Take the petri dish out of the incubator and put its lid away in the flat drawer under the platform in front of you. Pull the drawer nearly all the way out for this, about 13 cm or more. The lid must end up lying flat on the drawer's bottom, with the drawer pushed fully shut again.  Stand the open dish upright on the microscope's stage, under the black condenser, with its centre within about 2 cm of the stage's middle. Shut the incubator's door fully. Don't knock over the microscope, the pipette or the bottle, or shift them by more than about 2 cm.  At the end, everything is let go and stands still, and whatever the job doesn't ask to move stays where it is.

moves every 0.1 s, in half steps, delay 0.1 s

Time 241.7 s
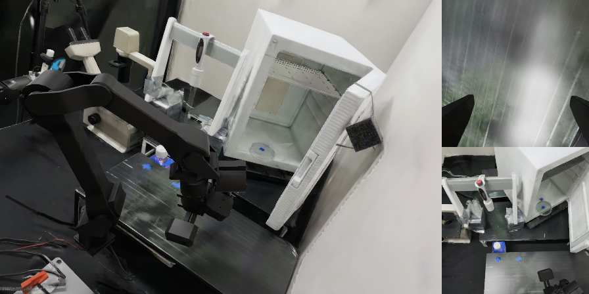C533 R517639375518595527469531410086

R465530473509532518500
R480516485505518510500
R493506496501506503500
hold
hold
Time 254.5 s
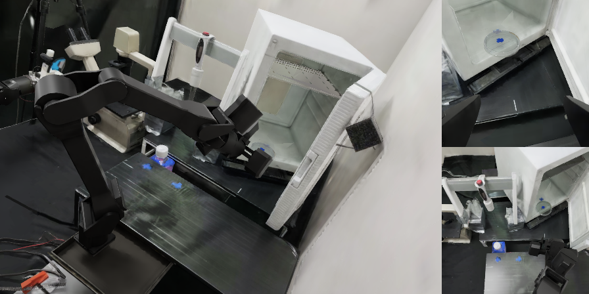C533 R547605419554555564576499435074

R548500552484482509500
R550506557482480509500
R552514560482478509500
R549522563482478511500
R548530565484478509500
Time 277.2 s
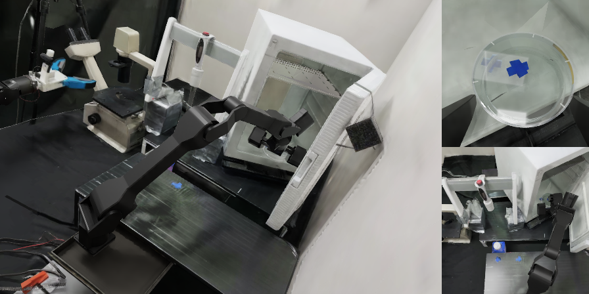C533 R583626464529568567591502459082

R494470492
R496480494
R496490499
hold
hold
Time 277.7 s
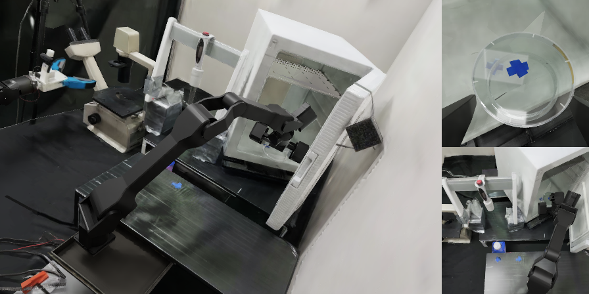C533 R583623463529568567591502459082

hold
R497494497
R489486488497498497500
R480474472492496493500
R469458456487494489500
R457450441483492488500
R441446430479490487500
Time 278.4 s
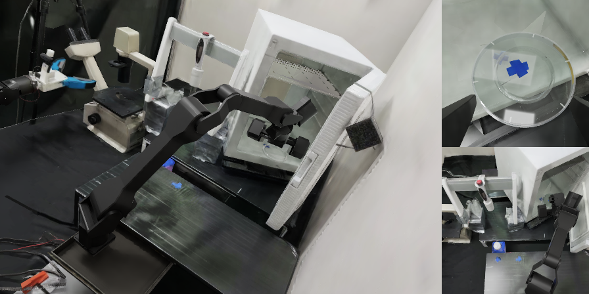C533 R576615455530572563593493464082

R429446417477488488500
R417448407475484487500
R407452399471482486500
R397462393469482485500
R389472391469480485500
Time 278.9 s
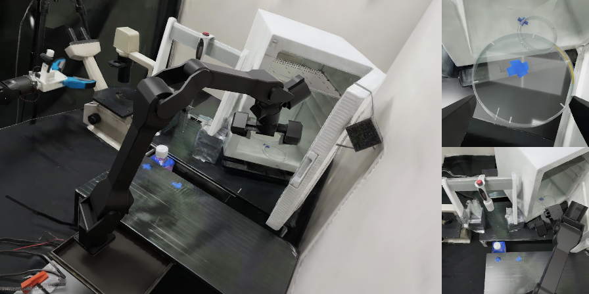C533 R555602431531581550595476481082

R385480390470478488500
R385492392470478490500
R383504397471478492500
R388512405473478493500
R398518415475478494500
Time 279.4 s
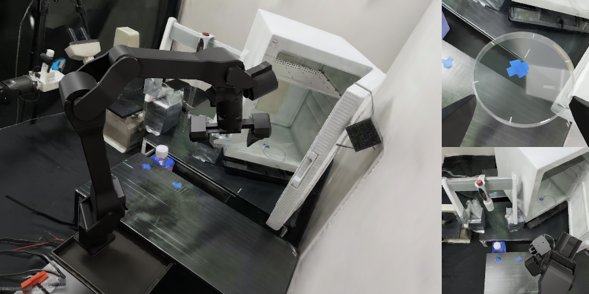C533 R526599405529589536594466507082

R409520425477480494500
R421524435480484497500
R438522447484486499500
R456518462490490499500
R474510478494494498500
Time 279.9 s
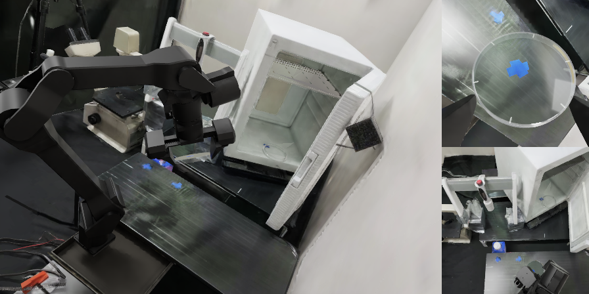C533 R508604390527593526590466526082

R490504492
hold
hold
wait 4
R503502499
R504508495495498503500
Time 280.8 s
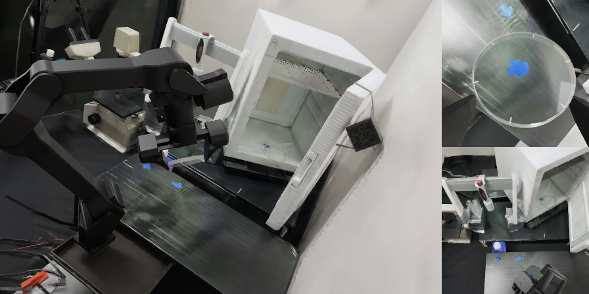C533 R507604388528593525590466527082

R510514489492496506500
R516520482489494507500
R519528475486490510500
R520536467484488511500
R520540460485488514500
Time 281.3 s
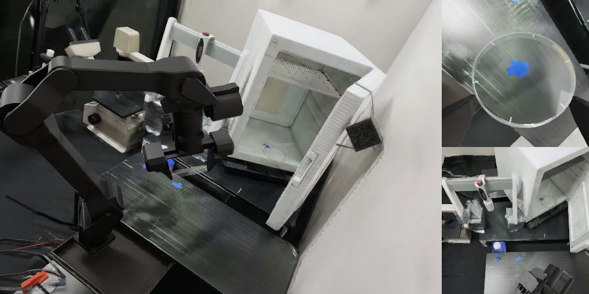C533 R511610383520597517590475535082

R519546456485486518500
R516550453489484521500
R512550447490482524500
R505552442494480525500
R497554440497480527500
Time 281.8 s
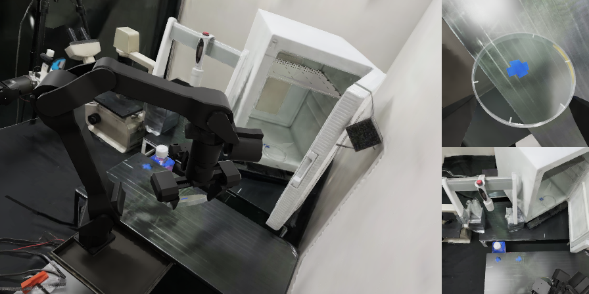C533 R514622371500600509587496549082

R492554442503480528500
R486552442506480527500
R478548446511482525500
R473546449515482524500
R469544456520484522500
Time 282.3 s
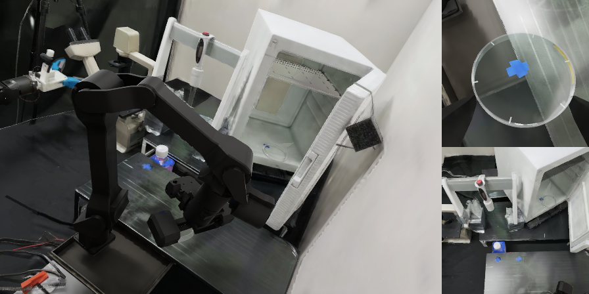C533 R510635357476596514577510563082

R467540461523486518500
R467536468524486517500
R468530475523488512500
R469526479522490510500
R472522484521492507500
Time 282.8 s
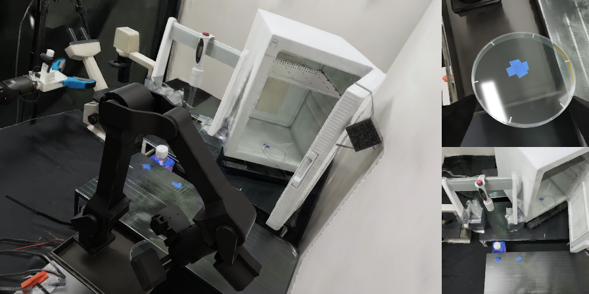C533 R502643349462588529568506573082

R477516488517494506500
R483510494513496504500
R491506497508498503500
R496504499
hold
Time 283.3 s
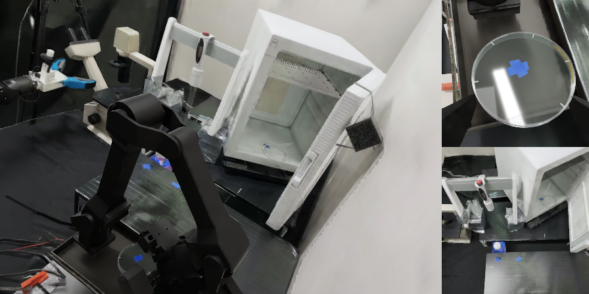C533 R498646347458583536566501575082

hold
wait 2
R497510503
R492520506
R491522508
R491520508
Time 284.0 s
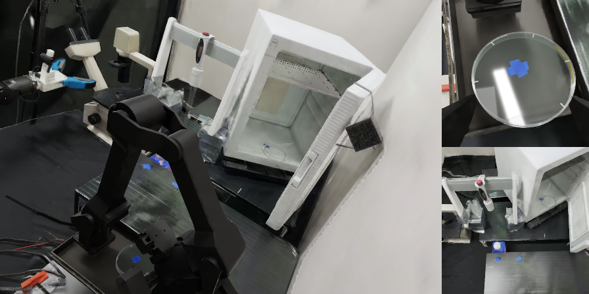C533 R497649348458583536566501575082

R494518506
R494516504
R494516504
R494514506
R494512504
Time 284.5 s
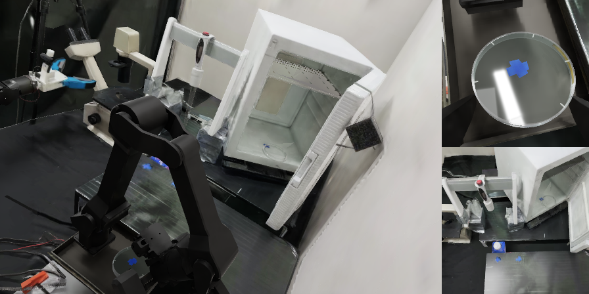C533 R495653349458583536566501575082

R495510503
R497510503
R497510503
R497508503
R497508503
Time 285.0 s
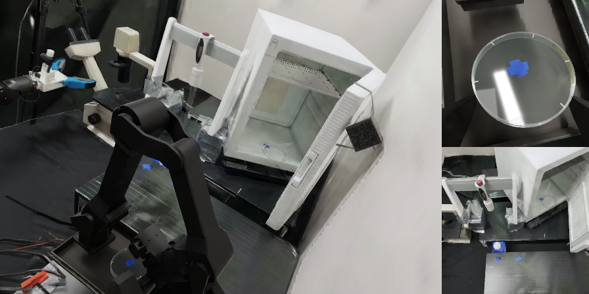C533 R494655350458583536566501576082

R497508503
R499510502
R499510502
R499508502
R501508503
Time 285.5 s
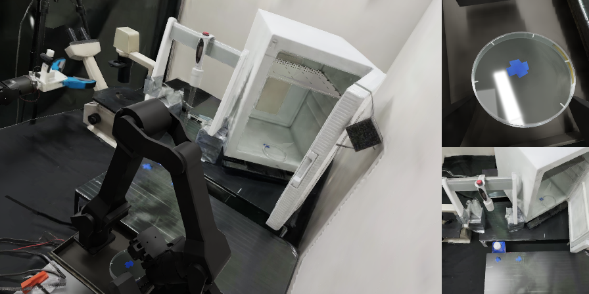C533 R494657350458583536566501576082

R502510501
R499510502
R499506502
hold
hold
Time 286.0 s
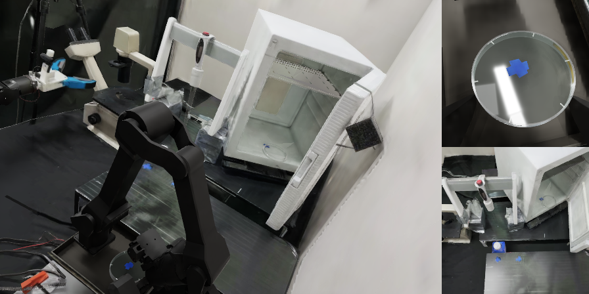C533 R494659350458583536566501576082

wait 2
R503504499500500500514
R503510499
R503512497
R505510497
R505494497
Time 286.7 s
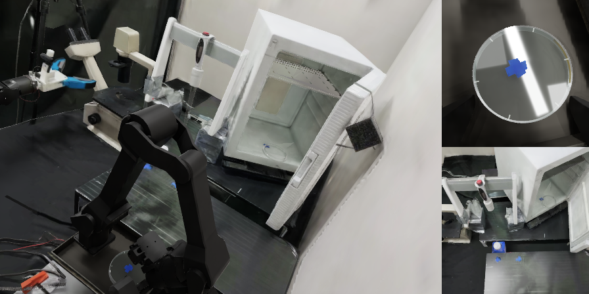C533 R495661350458583536566500575084

R504480495
R506472494
R506470494
R506470494
R504470493
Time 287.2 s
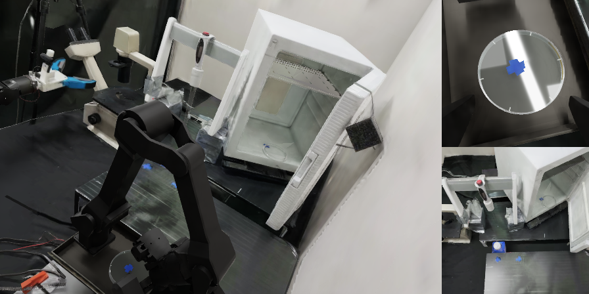C533 R496655349458583536566501575084

R504470493
R506470496
R503480497
R501492498
hold
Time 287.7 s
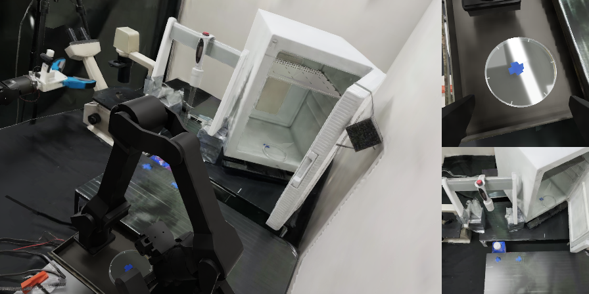C533 R497650348458583536566501575084

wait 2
R503500497498506499500
R506504487494522498500
R511506472491544497500
R516510459487566496500
R516510446485580495500
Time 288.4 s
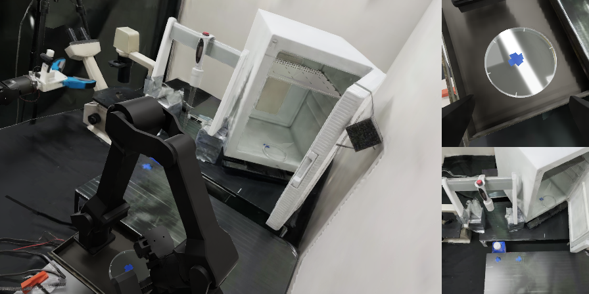C533 R499651343470586541583503555084

R514508433484590497500
R508506425484592497500
R501502422486592497500
R493500426489586496500
R490498435493574496500
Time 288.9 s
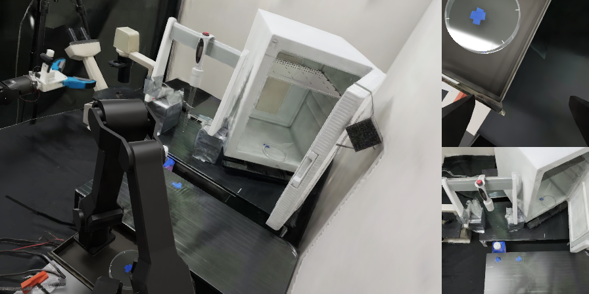C533 R500652326505592539598503479084

R488498447495558496500
R492500468499534497500
R496500486500514500500
hold
hold
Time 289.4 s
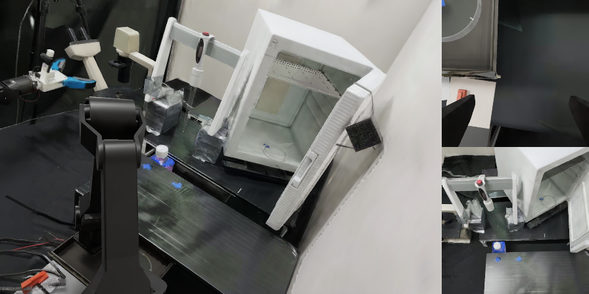C533 R499652318517592534589501454084

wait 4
R501512503
R503524505
R502530507
R502530507
R502526507
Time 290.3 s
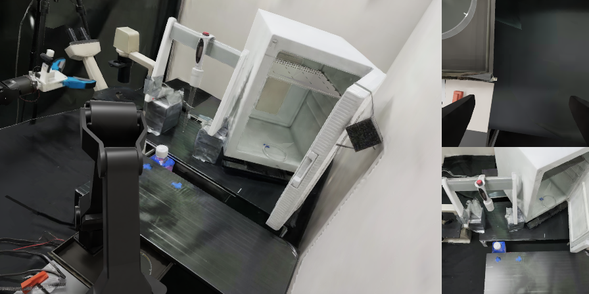C533 R499657319516593534589501454084

R505514510
R508504515
R509500518
R509500518
R509500522
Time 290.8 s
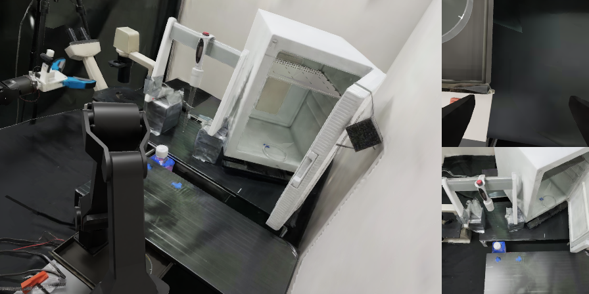C533 R501659322516593534589502454084

R512500527
R514500528498502499500
R514500528
R513500530499504502500
R514500528
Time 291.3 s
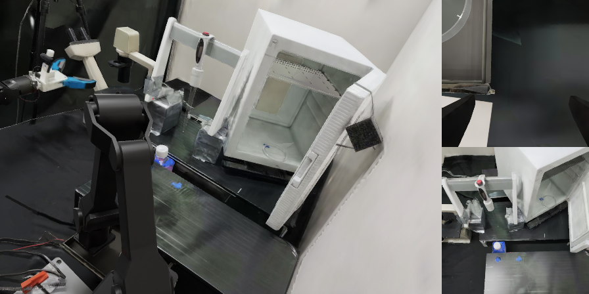C533 R504659329516593532588501453084

R516500529
R511500523
R511500523
R511500523
R513500530
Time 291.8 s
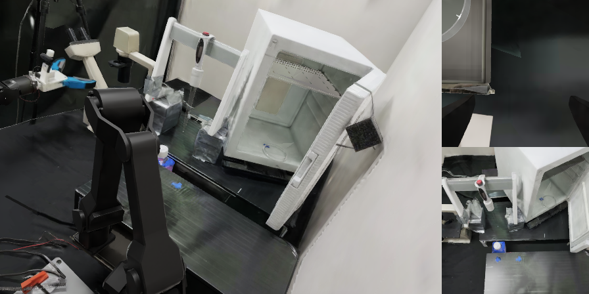C533 R507659334516593532588501452084

R516498529
R513500530
R514500526
R512500527
R509500522
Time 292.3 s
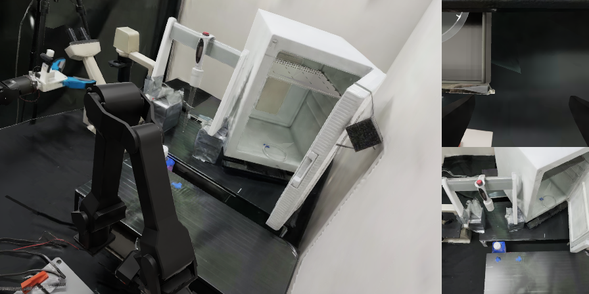C533 R511659341516594532588501452084

R509500522
R513500525
R513500530503498499500
R513500530
R514500528
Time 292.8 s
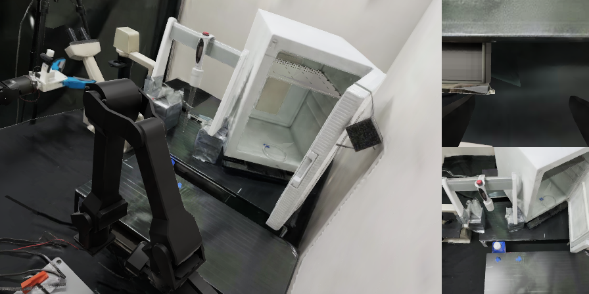C533 R514659347516593532588501453084

R512500527
R511500529502498501500
R509500522
R506500513
R504502512
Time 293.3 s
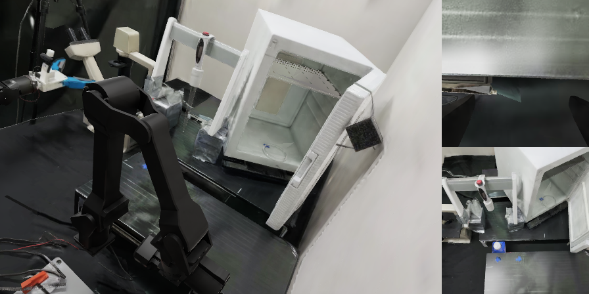C533 R517659352516593533588502453084

R505500510
R502500511
R503500509
R505500510
R499496502
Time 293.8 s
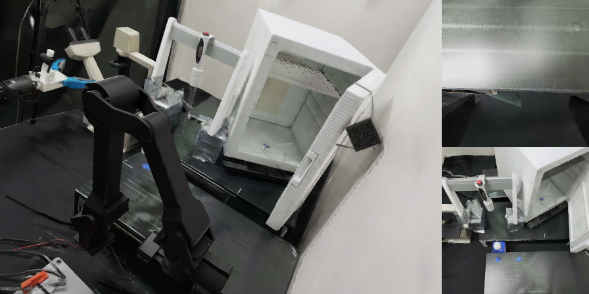C533 R518659354515593532588502453084

R495494496
R497482497
R499474497
R499470497
R498470499
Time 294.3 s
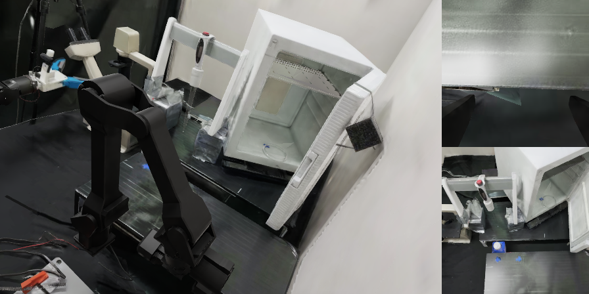C533 R517655354515593533588502453084

R500470500
R500470500
R499468497
R499470497
R501482498
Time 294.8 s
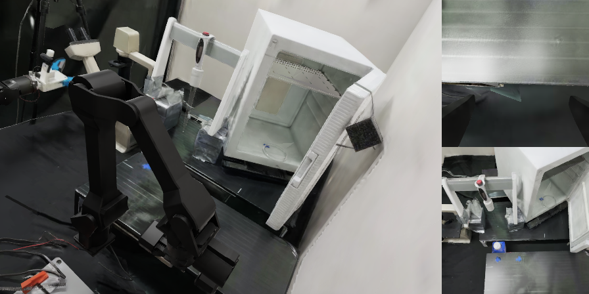C533 R517647353516593533588502453084

R498496499
R497500501
hold
hold
hold
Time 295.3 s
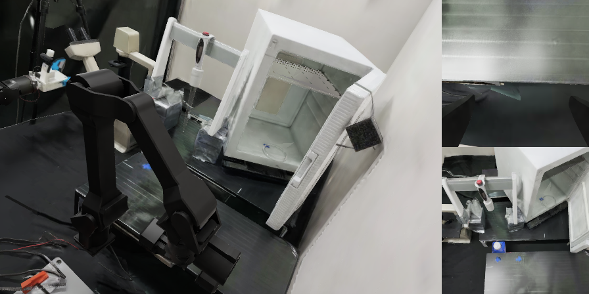C533 R517647354516593533588502453084

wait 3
R504500499
R509498503499502497500
R520494509497504495500
R533490515496506492500
R541488522496508488500
R549482529497510484500
R555476537499512483500
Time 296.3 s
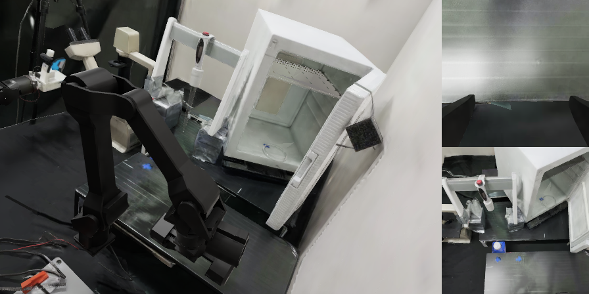C533 R525644358525592529586493449084

R556470548504512482500
R556462559507512479500
R557454570512512477500
R552450579517510476500
R545444587520510477500
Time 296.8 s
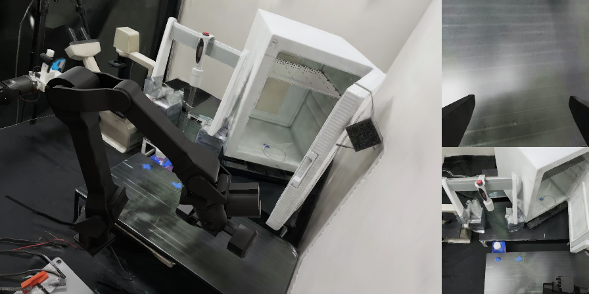C533 R539635374544584532578483439084

R534440594526508479500
R525436595530506480500
R515434594533504484500
R505436592534502486500
R498436588533500490500
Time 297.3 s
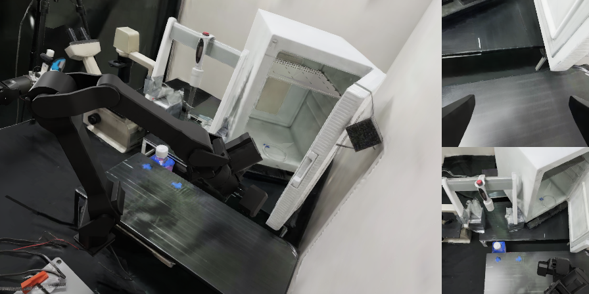C533 R545619397558565549572487432084

R490442579532498492500
R488448566529498495500
R487458552524498498500
R487466538518496498500
R492480523511498499500
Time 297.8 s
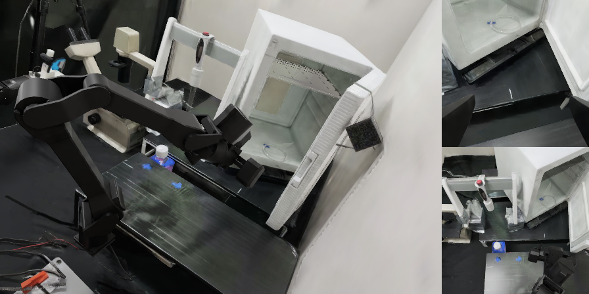C533 R542608413559550563573500431084

R497492509
hold
hold
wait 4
R506498502
R515496513501498498500
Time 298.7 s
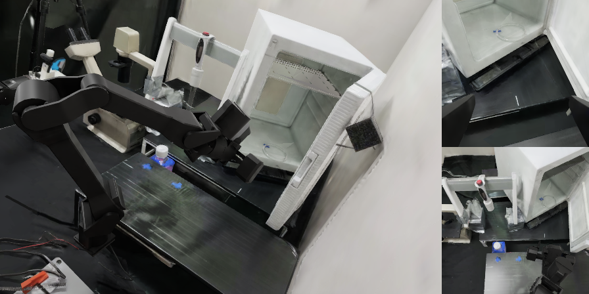C533 R542607414559549564573501431084

R533492528501496498500
R547490543503494497500
R561492556503492497500
R570500568505490497500
R578508577505490497500
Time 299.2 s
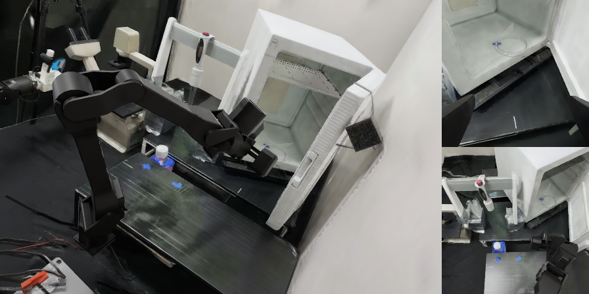C533 R554605425557546568576501435084

R580518582506488496500
R580528588506488496500
R574538588506488496500
R566550586503490497500
R558554579503492497500
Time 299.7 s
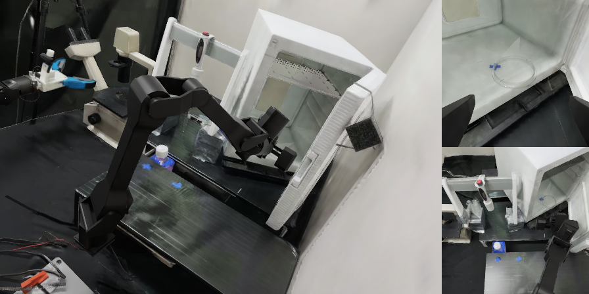C533 R573614447551542575582501443084

R546556570505492497500
R535552558505492497500
R526538542503494497500
R513524525
R505508510
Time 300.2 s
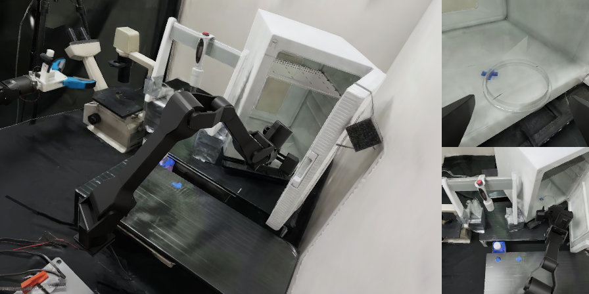C533 R581626459548539579585501447084

R501502504
hold
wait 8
R502504507
R507508511500498500500
R506512515
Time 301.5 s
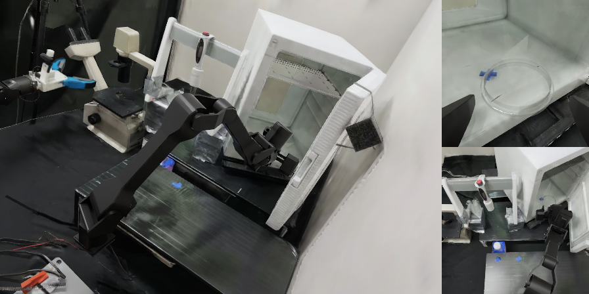C533 R582627461548538579585501448084

R504510512
R502508511
R503506509500498500500
R504506508
R503506509
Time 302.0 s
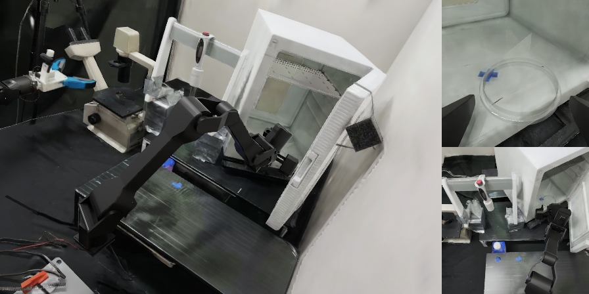C533 R583629463546539580586502449084

R504506508
R504504508500498500500
R502506507
R501504504
R500502506
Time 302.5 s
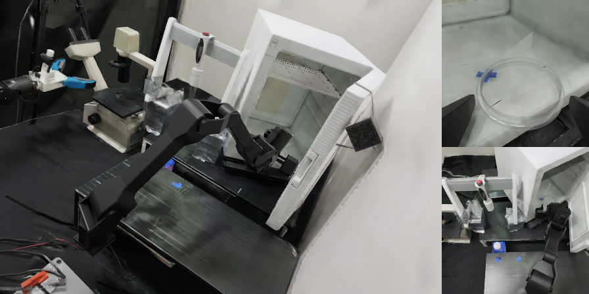C533 R584630465546539580586502450084

R502502507
R504500508
R504504506
R504502508
R506500508
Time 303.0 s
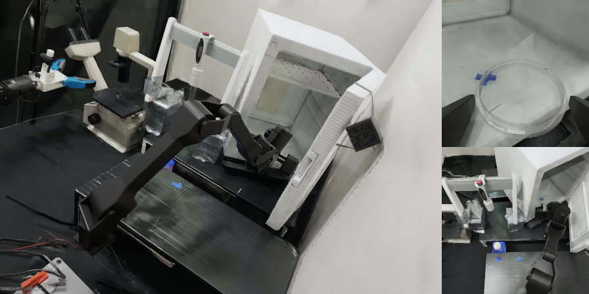C533 R585631466546539580586501450084

R504498508
R500502506
hold
hold
hold
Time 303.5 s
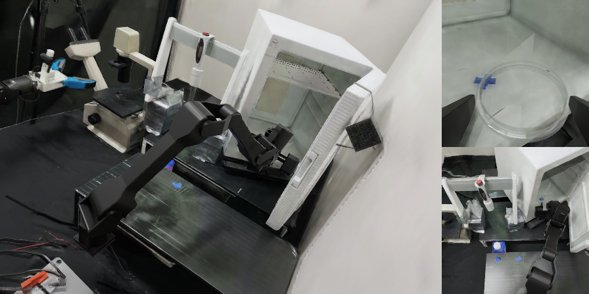C533 R585631468546539580587501450084

hold
hold
hold
hold
R501504498
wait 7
R500500500500500500495
R500502500500500500495
R500500500500500500495
R500498500500500500492
R500500500500500500495
R503498499501500498495
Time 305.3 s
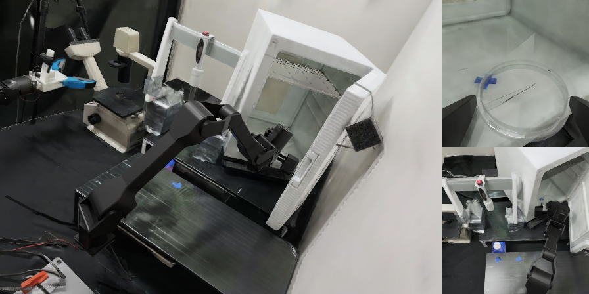C533 R585631468546539580587501450081

R500488500500500500506
R500476500
R497482501
R497478495
R496472492
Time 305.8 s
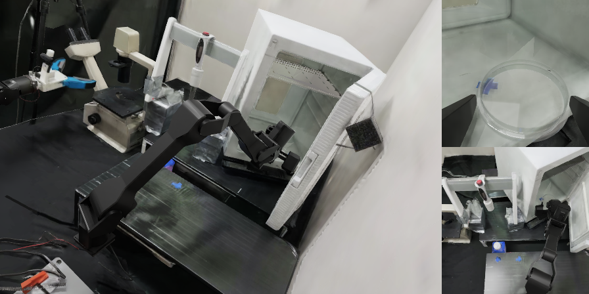C533 R585628467545539580587502450081

R495468490
R492468491
R495476496
R498490499
R500496500
